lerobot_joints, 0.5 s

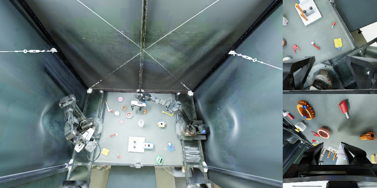R joints -33 40 -21 38 73 42, 170 44 84, -50 32 -81, -3 -93 -36, 63. L joints -59 -36 16 11 94 -27, -147 332 334, -14 -29 -95, -86 51 -3, 64. Camera -196 16 1252, 43 -2 -90, 1 -100 3
{"right_j1.pos": -32.8, "right_j2.pos": 40.0, "right_j3.pos": -21.3, "right_j4.pos": 38.1, "right_j5.pos": 73.0, "right_j6.pos": 42.3, "right_grip.pos": 98, "left_j1.pos": -59.0, "left_j2.pos": -36.3, "left_j3.pos": 15.9, "left_j4.pos": 10.6, "left_j5.pos": 93.9, "left_j6.pos": -27.0, "left_grip.pos": 100}

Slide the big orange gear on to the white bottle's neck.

{"right_j1.pos": -31.9, "right_j2.pos": 40.2, "right_j3.pos": -22.8, "right_j4.pos": 33.7, "right_j5.pos": 67.1, "right_j6.pos": 66.3, "right_grip.pos": 100, "left_j1.pos": -59.0, "left_j2.pos": -36.3, "left_j3.pos": 15.9, "left_j4.pos": 10.6, "left_j5.pos": 93.9, "left_j6.pos": -27.0, "left_grip.pos": 100}
